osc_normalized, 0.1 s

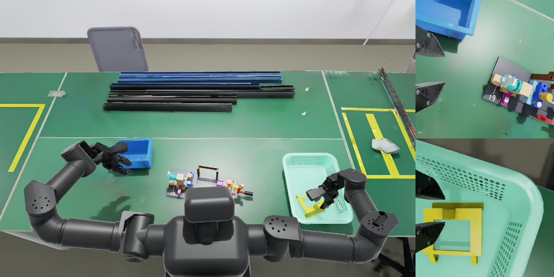R 265 -577 112, -11 -4 -99, 92 36 -12, 34. L 390 402 234, 11 -40 -91, -97 -25 0, 39. Camera -161 -12 1384, 54 1 -84, 1 -100 -1

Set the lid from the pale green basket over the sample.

[0.002, -0.005, -0.048, 0.000, 0.000, 0.000, 0.34, -0.002, -0.004, -0.001, -0.006, 0.001, 0.000, 0.25]
